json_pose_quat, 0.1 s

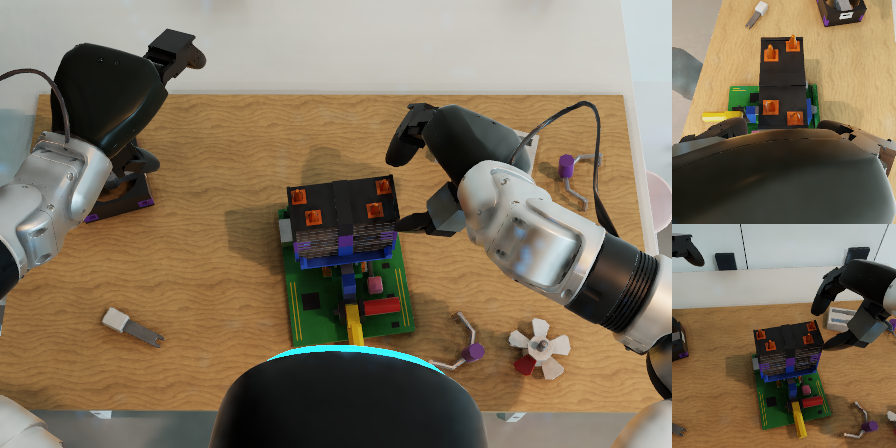R 326 -25 159, -13 65 -75, 98 20 0, 55, tips -32 50 137, -33 114 128, -56 40 57. L 378 184 176, 35 -31 -88, 83 -33 45, 84, tips 12 35 132, 10 133 136, 43 42 57. Camera 0 0 859, 38 4 -92, 9 -100 -1
{"right": {"position": [0.326, -0.025, 0.159], "rotation": [0.275, -0.592, -0.724, -0.223], "gripper": 0.055, "thumb": [-0.032, 0.050, 0.137], "index": [-0.033, 0.114, 0.128], "middle": [-0.056, 0.040, 0.057]}, "left": {"position": [0.378, 0.184, 0.176], "rotation": [0.233, 0.814, 0.529, 0.065], "gripper": 0.084, "thumb": [0.012, 0.035, 0.132], "index": [0.010, 0.133, 0.136], "middle": [0.043, 0.042, 0.057]}}

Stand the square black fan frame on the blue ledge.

{"right": {"gripper": 0.061, "index": [-0.033, 0.113, 0.128]}, "left": {"position": [0.375, 0.213, 0.149], "rotation": [0.205, 0.764, 0.611, 0.035], "gripper": 0.090}}
